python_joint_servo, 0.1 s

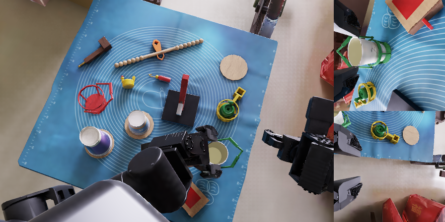R joints -19 -36 22 -106 -88 70 -54, 440 -203 140, 41 8 -91, 19 -98 0, 46. L joints 2 3 -40 -109 138 -61 45, 337 -68 81, 29 -48 -83, 87 49 2, 66. Camera 165 10 941, 25 12 -96, 43 -90 0
right.servo_j([-0.324, -0.625, 0.378, -1.850, -1.542, 1.222, -0.945])
right.gripper.move(0.046)
left.servo_j([0.032, 0.044, -0.699, -1.902, 2.417, -1.061, 0.790])
left.gripper.move(0.066)

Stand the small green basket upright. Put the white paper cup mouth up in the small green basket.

right.gripper.move(0.047)
left.servo_j([0.030, 0.049, -0.698, -1.884, 2.432, -1.047, 0.775])
left.gripper.move(0.025)
